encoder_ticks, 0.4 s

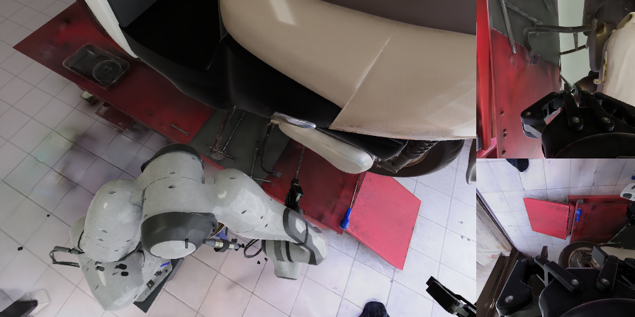R joints -4 -62 -7 -159 -3 126 -8, 352 -394 729, 48 0 -88, 2 100 1, 89. L joints -22 36 -34 -125 111 94 -54, 515 -10 450, 93 30 -22, 25 -7 97, 15. Camera 179 47 1296, 34 20 -92, 52 -86 0
1998,1346,1966,234,2017,3487,1952,89,1797,2456,1662,621,3314,3113,1429,15

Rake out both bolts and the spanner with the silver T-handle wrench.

1998,1346,1966,234,2017,3487,1952,89,1760,2670,1773,925,3456,3154,1477,0
